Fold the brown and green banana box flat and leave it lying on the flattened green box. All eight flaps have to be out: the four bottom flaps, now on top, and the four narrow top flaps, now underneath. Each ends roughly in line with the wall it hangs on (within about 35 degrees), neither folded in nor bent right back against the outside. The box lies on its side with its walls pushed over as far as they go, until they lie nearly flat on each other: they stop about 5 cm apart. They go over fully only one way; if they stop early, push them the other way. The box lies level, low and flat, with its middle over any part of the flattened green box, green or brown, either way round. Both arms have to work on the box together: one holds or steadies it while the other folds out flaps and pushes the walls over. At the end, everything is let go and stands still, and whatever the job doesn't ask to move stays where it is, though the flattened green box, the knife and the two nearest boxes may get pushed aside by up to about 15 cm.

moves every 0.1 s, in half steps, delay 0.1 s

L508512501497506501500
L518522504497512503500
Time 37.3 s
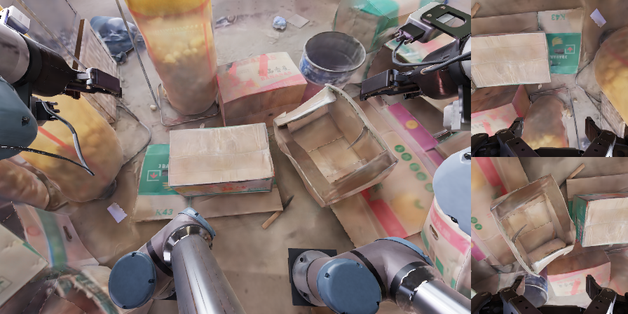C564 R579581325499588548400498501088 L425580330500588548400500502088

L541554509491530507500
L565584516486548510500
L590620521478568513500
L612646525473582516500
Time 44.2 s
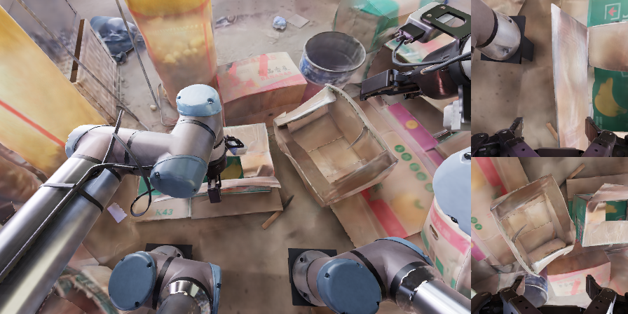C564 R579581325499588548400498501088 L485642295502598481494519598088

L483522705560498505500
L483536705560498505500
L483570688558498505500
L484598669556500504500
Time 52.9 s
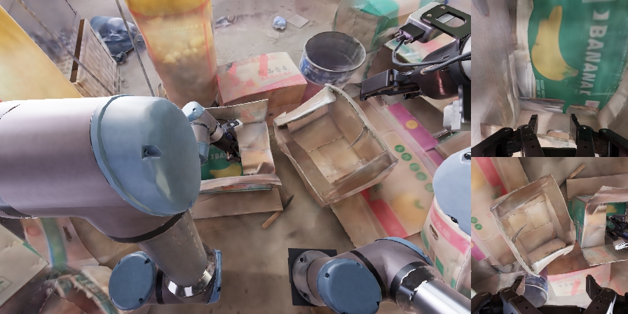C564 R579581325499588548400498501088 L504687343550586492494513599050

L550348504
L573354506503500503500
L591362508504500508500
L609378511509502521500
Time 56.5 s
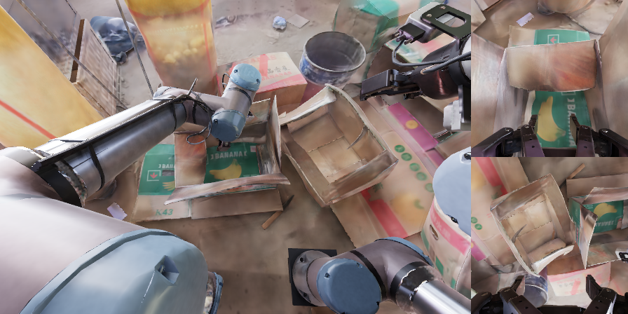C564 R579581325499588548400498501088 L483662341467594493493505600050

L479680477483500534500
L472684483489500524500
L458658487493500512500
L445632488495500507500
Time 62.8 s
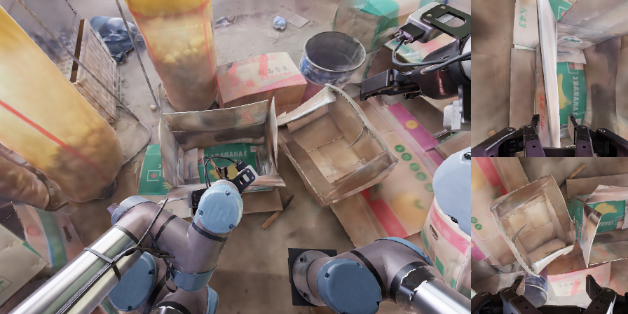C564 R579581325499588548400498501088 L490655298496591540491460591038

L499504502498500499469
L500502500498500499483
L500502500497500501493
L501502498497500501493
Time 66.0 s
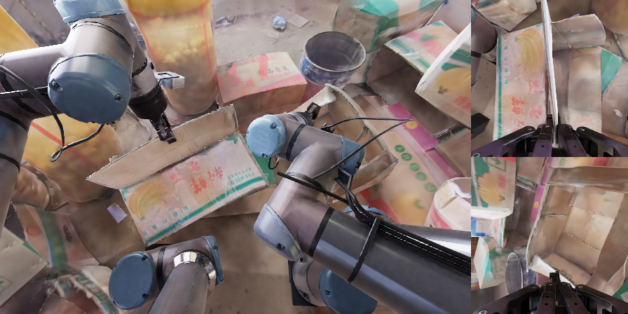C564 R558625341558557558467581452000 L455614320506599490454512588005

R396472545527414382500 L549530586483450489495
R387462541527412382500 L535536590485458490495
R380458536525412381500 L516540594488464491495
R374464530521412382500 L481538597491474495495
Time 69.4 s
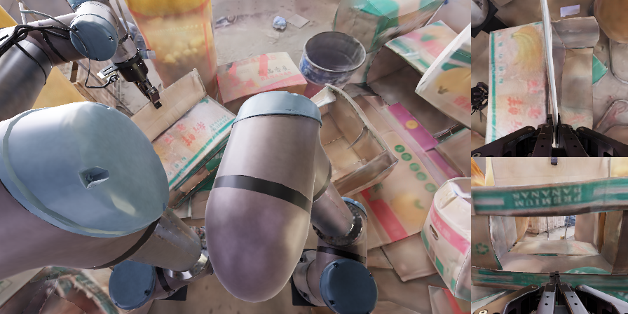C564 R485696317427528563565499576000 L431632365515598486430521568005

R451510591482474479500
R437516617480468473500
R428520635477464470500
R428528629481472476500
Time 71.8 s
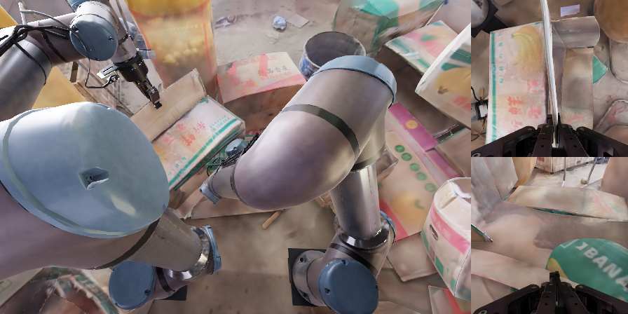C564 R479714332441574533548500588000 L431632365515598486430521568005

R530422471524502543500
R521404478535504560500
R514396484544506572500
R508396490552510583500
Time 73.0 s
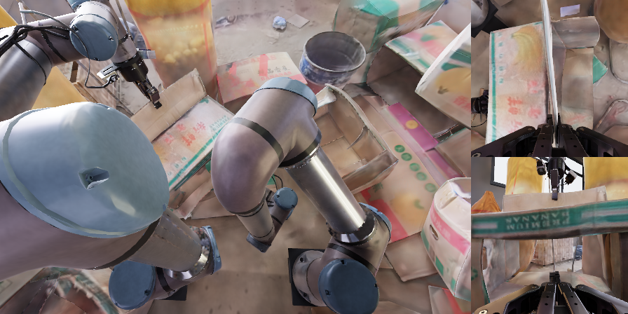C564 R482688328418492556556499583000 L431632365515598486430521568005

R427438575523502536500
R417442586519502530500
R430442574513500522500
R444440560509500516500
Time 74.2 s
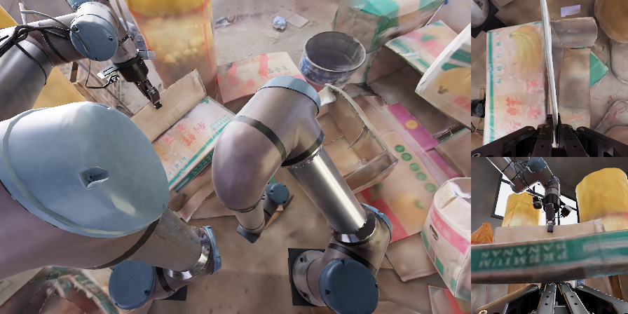C564 R473670337422469555557500582000 L431632365516598485430521568006

R555464444493500491500
R552456447493500489500
R544452457493500489500
R537450465493500489500
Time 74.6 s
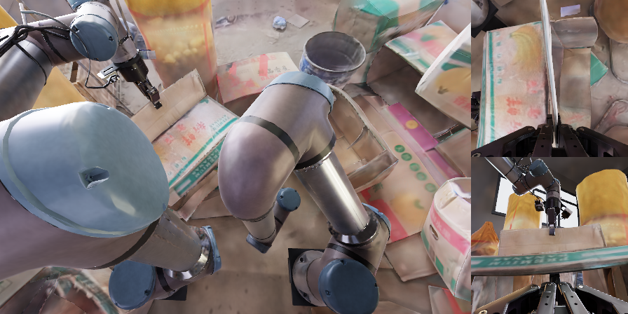C564 R480667330421474555557500582000 L431632365515598486430521568006

R529488473490500486500
R523524479487500482500
R524576475479500471500
R528616472473500462500
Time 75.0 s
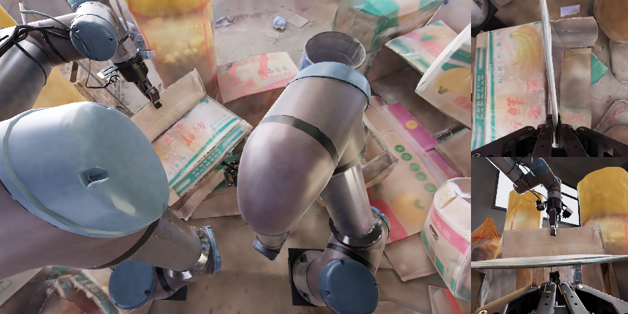C564 R484665326420481556557500582000 L431632365515598486430521568005

R531634469469500457500
R533640468469500457500
R529618473473500462500
R525594477479500471500
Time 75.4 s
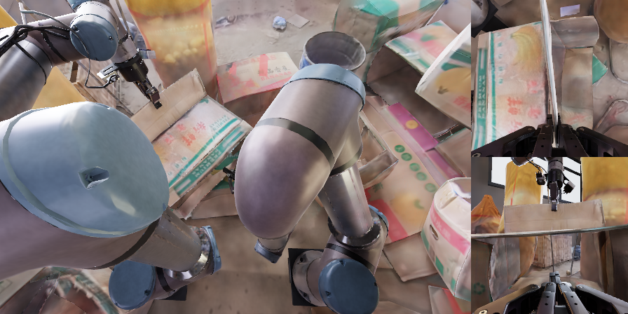C564 R487679323418501557557500582000 L431632365515598486430521568005

R516562485486500480500
R510536491492500488500
R505518498496500494500
R503508499
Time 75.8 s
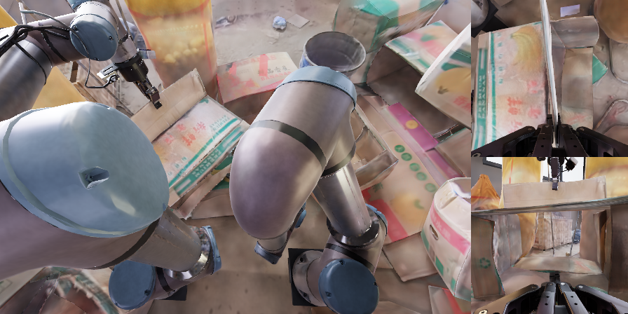C564 R490688320419513557557500582000 L431632365515598486430521568005

hold
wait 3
R493498502494498504500
R489498500487496506500
R475494497470488512500
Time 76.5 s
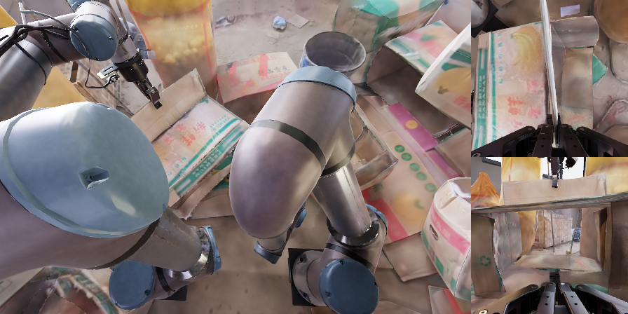C564 R490689320419514556557501582000 L431632365515598486430521568005

R461488496454480519500
R445484492435470527500
R433480492421464535500
R425476489409460539500
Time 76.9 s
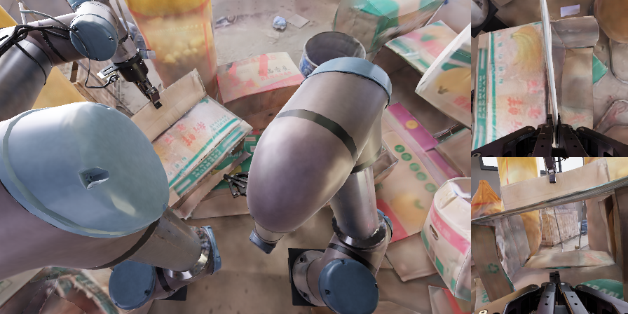C564 R485689320414517547550519584000 L431632365515598486430521568005

R422472490404458541500
R421470490401456542500
R421470490399454541500
R421474490399454541500
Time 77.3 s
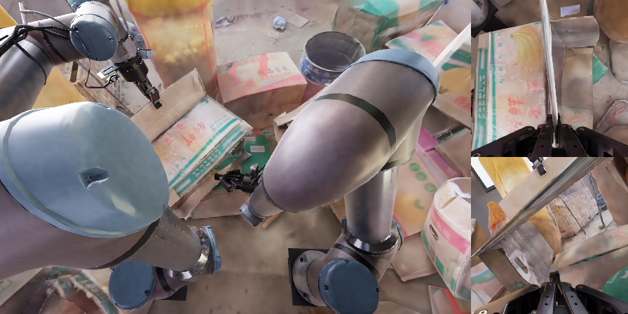C564 R477686319405516528532554578000 L431632365515598486430521568005

R421474488397454541500
R425476489404456539500
R429478491410458537500
R426482492422464531500
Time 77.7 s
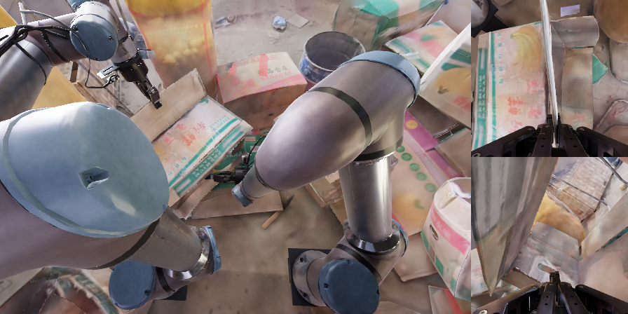C564 R466683317400503502504588547000 L431632365515598486430521568005

R421484494435468525500
R399488497455474517500
R377490497472480511500
R365492495485486507500
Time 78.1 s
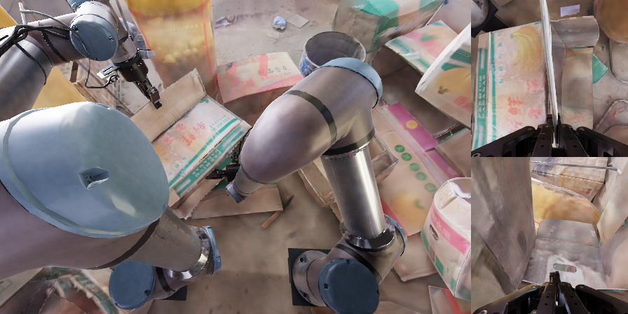C564 R456681317401490489488597520000 L431632365515598486430521568005

R362494491492490504500
R375496475497494501500
R391498460
R415500453
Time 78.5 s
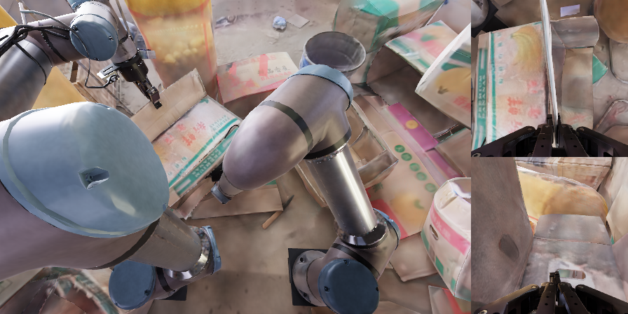C564 R440680316402488485486598515000 L431632365515598486430521568005

R436502455
R467502458
R494504459
R524506453
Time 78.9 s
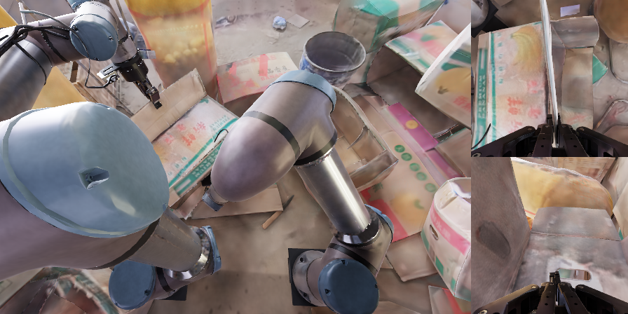C564 R432680311402488484486598515000 L431632365515598486430521568005

R542506450
R553504443
R560504437
R556504429502494501500
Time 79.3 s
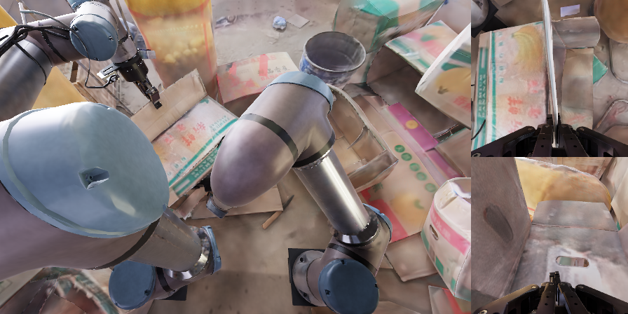C564 R435681306402488485486598515000 L431632365515598486430521568005

R549504424502490501500
R533504418504484501500
R518504413506478500500
R494504412508474501500
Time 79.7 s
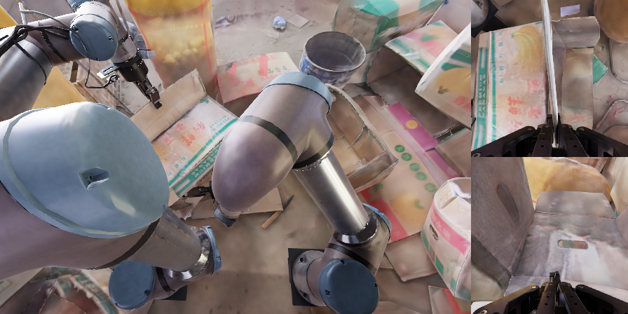C564 R442682297403488481485598515000 L431632365515598486430521568005

R476504414510472502500
R468502426510476502500
R463502439508480501500
R484504464504490500500
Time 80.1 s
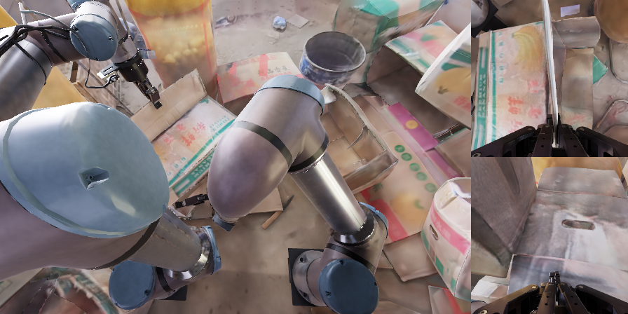C564 R441682287405489470483597517000 L431632365515598486430521568005

R505504487500500500500
R548508520496518500500
R586510545489534500500
R625514576485554501500
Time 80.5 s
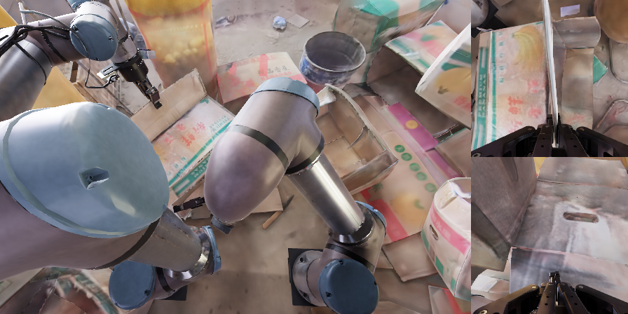C564 R441683285405489470483597517000 L431632365515598486430521568005

R654516598480566501500
R669518620480578501500
R676518634480586501500
R679518645480592501500
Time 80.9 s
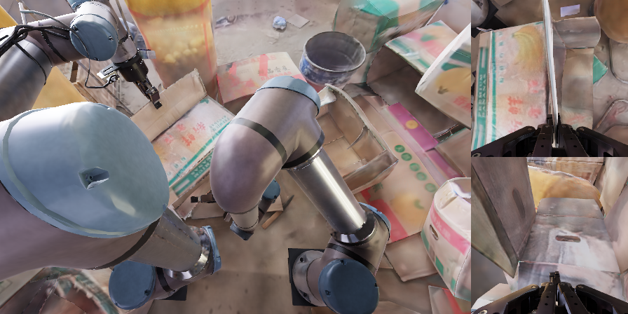C564 R457685296401487496487598514000 L431632365515598486430521568005

R680518652480596501500
R670518651481594499500
R660516649481592499500
R625506651481588495500
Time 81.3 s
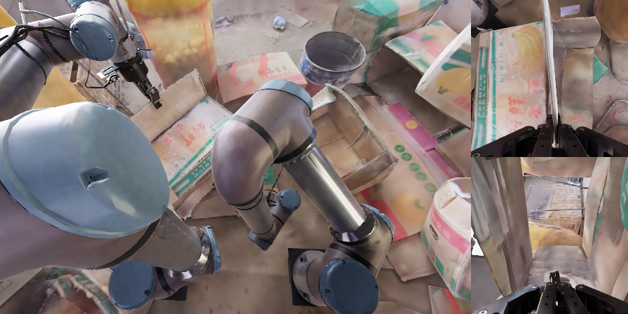C564 R478687314407488535491599510000 L431632365515598486430521568005

R592498654479584492500
R546486658481578489500
R510476662481574487500
R479474654487562489500
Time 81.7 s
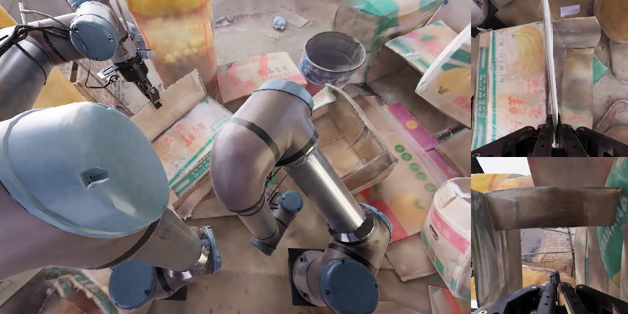C564 R490688333425495566497600503000 L431632365515598486430521568005

R460474643490550492500
R455476626493538495500
R456478612497528497500
R480482595498526499500
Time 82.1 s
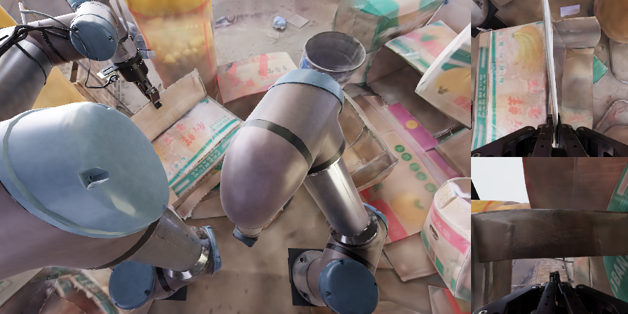C564 R487686351442502581501600499000 L431632365515598486430521568005

R505486585500526500500
R525490565500524500500
R538492548500522500500
R545496517500516500500
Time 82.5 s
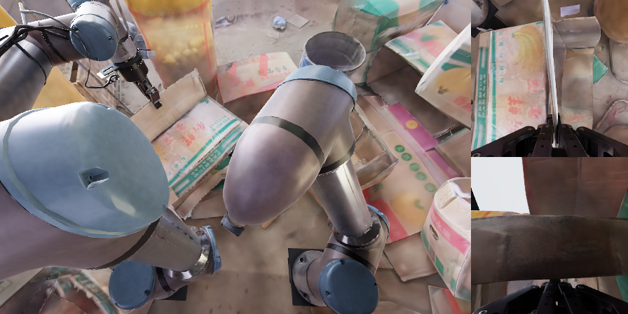C564 R486684361451502587501600498000 L431632365515598486430521568005

R549498488500510500500
R555502467500508500500
R558504453
R559504450500508500500
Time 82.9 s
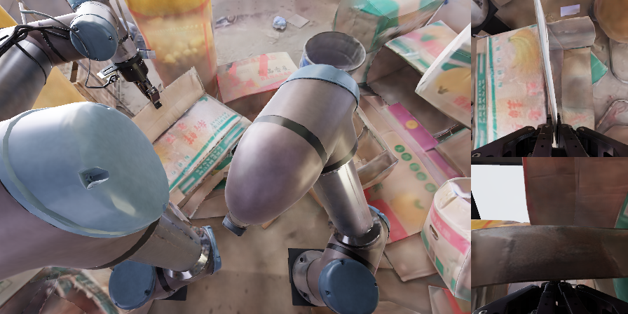C564 R492684362456503590501600498000 L431632365515598486430521568006

R562504448500510500500
R567504457501512498500
R573504465501514498500
R575504481501514498500
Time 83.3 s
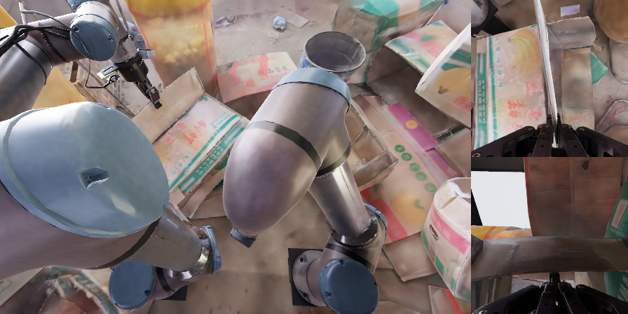C564 R498685357459502591501600498000 L431632365515598486430521568006

R579502493501514498500
R573506504499512497500
R569510511497510497500
R545532500492502493500
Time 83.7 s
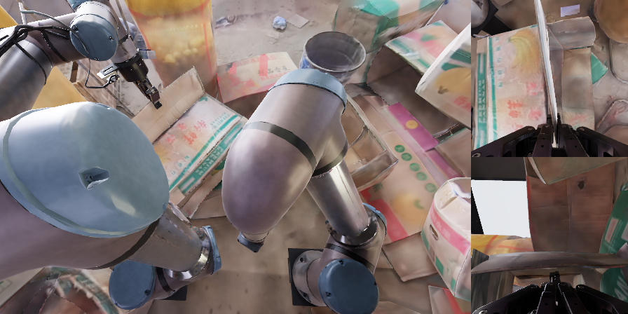C564 R507685354464503593502600498000 L431632365515598486430521568005

R524554488487496489500
R503578474482490485500
R489594462479486482500
R484586464481486482500
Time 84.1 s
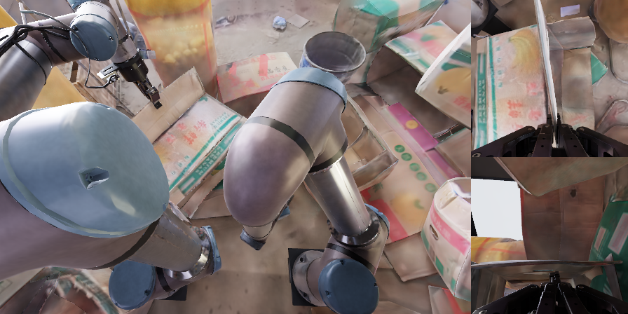C564 R512690354465507593505600494000 L431632365515598486430521568005

R482574468482488485500
R488550476489492489500
R493530485492494493500
R495516492497496497500
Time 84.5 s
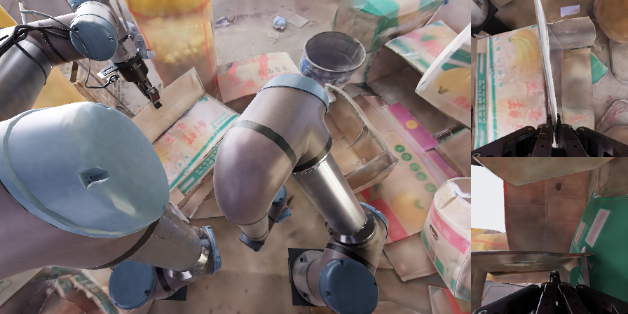C564 R510700350461518590513598486000 L431632365515598486430521568005

R496508494
R497504497
hold
hold
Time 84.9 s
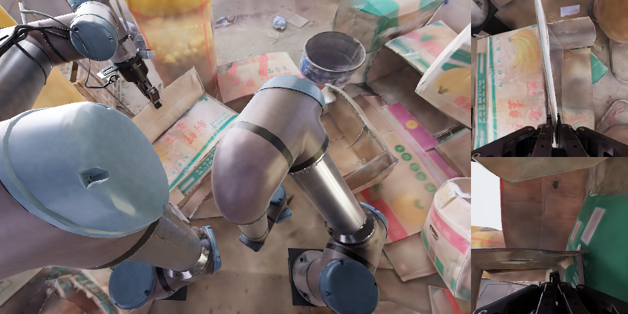C564 R510702349460519590514598486000 L431632365515598486430521568005

hold
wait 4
R496504511498500499500
R488506521497500497500
R470516551494500493500
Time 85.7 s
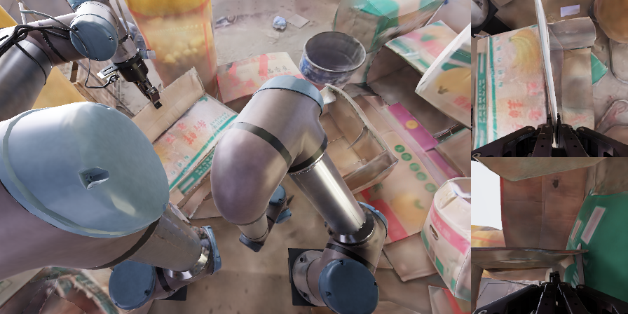C564 R509702349459519589514598486000 L431632365515598486430521568005

R452522576491498490500
R443526596489498489500
R438526609489498489500
R450518605492498493500
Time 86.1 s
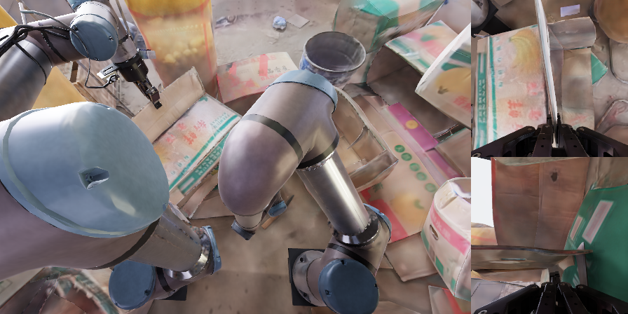C564 R505705357460524588518597482000 L431632365515598486430521568005

R463510599494498493500
R483504579
R500502562
R505502538 L492504493
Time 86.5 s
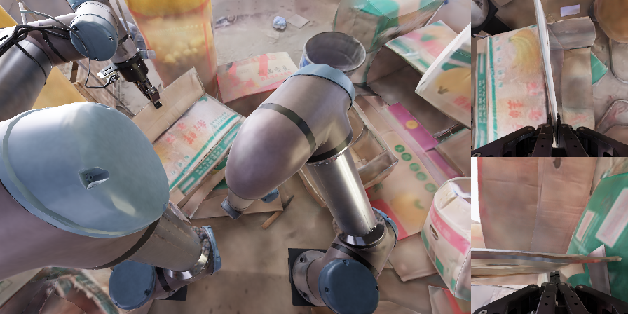C564 R500707368459528587521596480000 L431632365515598486430521568005

R503500520 L483506483
R499500508 L470510472498502499495
R496500499 L459514461
R491500495 L455518455496504499495
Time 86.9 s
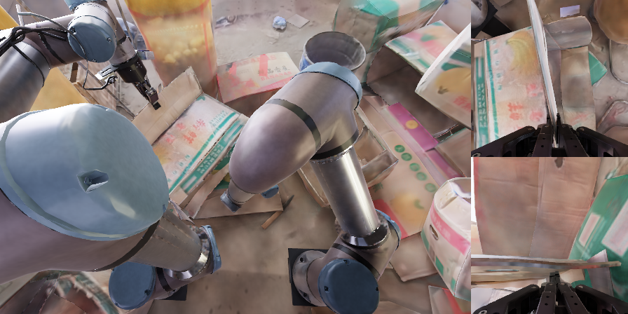C564 R500707371459528587522595479000 L429632364516598486430521569006

R490500492 L452520452494504498495
R490498481 L452524450495506496495
R493496472 L455526449495506496495
R497492439 L457530448495508496494
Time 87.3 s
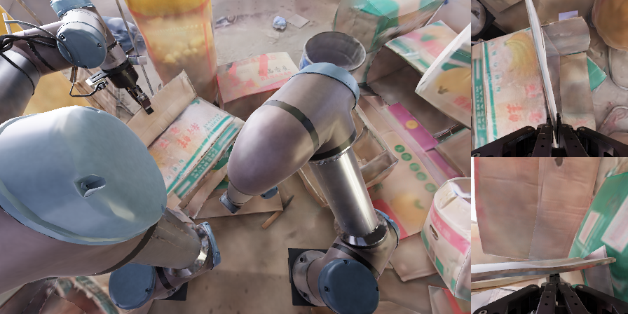C564 R499707370460528587522595479000 L423633359516598485431521570006

R499488412 L459534449495512496494
R506478374500496504500 L459538449496514499494
R515472345499490504500 L461540449496514499494
R531462330497478507500 L459546449496516499494
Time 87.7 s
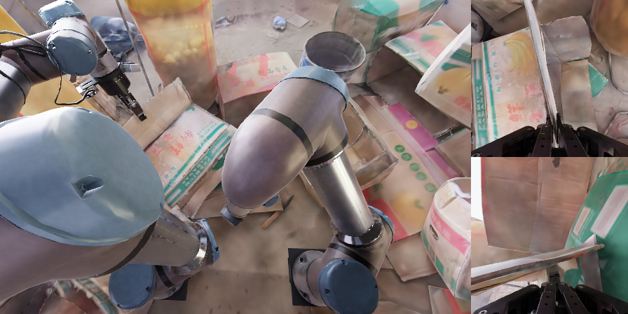C564 R499706360459528587522595479000 L417635354516597484435523572006

R545456327495468509500 L457552448498514499495
R552454344494466511500 L456556445496514499495
R551456363494464511500 L453556442499512497495
R541464396495470509500 L451558441499506497495
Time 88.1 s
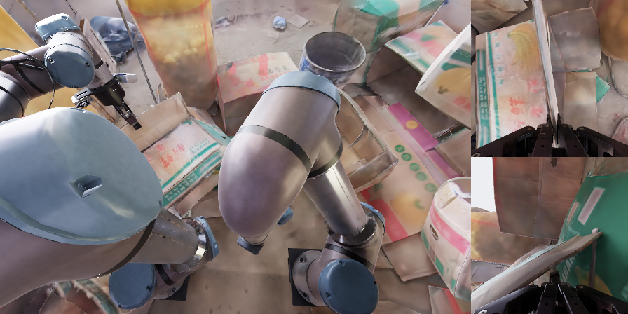C564 R503702340449528581521596480000 L412640348515597482439523576006

R531472422497476507500 L450560439
R521482450498486506500 L451564437498496499495
R513488471499492504500 L449566436498492499495
R507494486 L449572436498488499495
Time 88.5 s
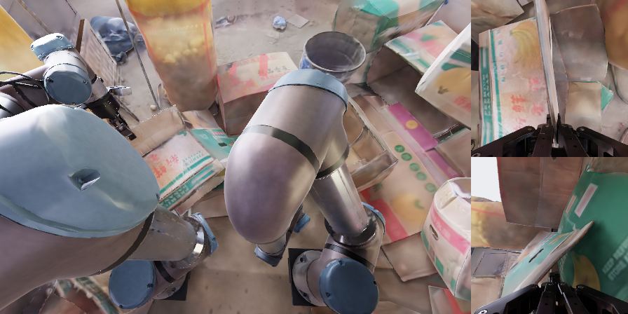C564 R508698329440528575520596480000 L405647341515597482440523577006

R505496493 L447576436498486499495
R501498498 L445586437498486499495
L442594438498486499495
L443604440498486499495
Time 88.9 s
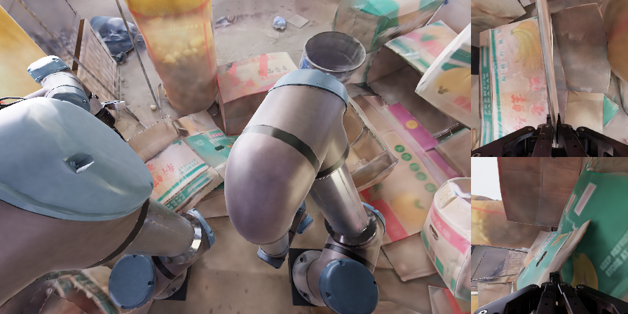C564 R508698328438528574520596480000 L399656334516597482436524573006

L445612441500486500495
L453610448500488500495
L462608454500488500495
L471596464500492500495
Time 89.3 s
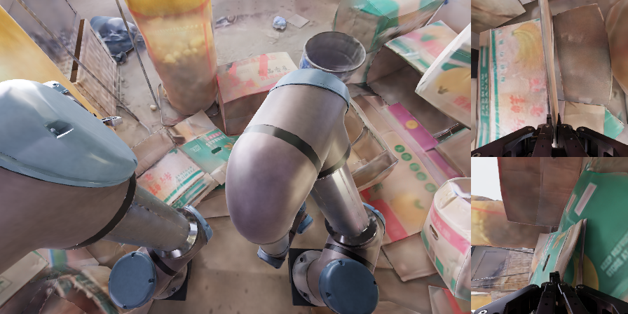C564 R508697328438528574520596480000 L392668327517597483432524570006

L477584470500494500495
L483574477
L484566479498496499495
L487558482
